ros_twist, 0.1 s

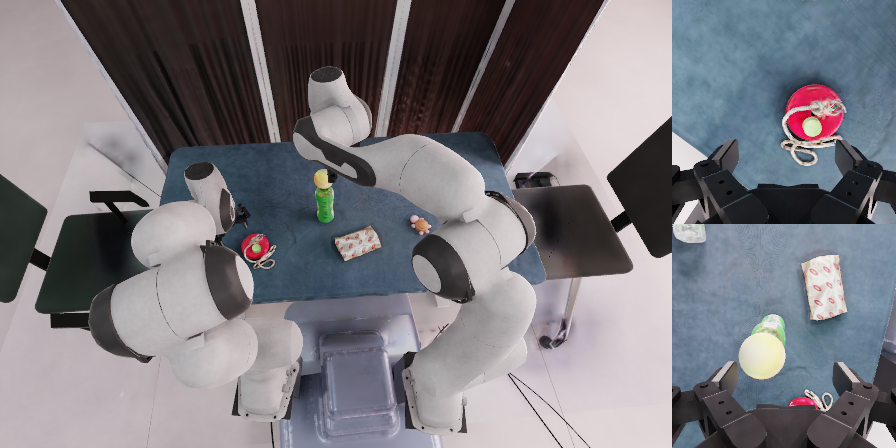R 519 97 327, 0 -1 -100, -97 -22 0, 85. L 364 399 162, 0 0 -100, 76 -65 0, 85. Camera -145 37 1162, 49 3 -87, 6 -100 0

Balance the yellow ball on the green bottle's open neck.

right_twist: {linear: {x: 0.000, y: 0.000, z: 0.000}, angular: {x: 0.00, y: 0.00, z: 0.00}}
right_gripper: {position: 0.085}
left_twist: {linear: {x: 0.000, y: 0.000, z: 0.000}, angular: {x: 0.00, y: 0.00, z: 0.00}}
left_gripper: {position: 0.085}
